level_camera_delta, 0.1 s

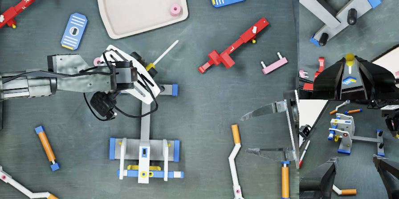R 215 686 -49, -91 39 -15, -16 1 99, 58. L 9 799 102, 32 93 17, -73 13 68, 14. Camera 871, 2 100 3, 100 -2 0

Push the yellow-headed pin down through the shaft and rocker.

R500500500500500500501 L491467485485483498486
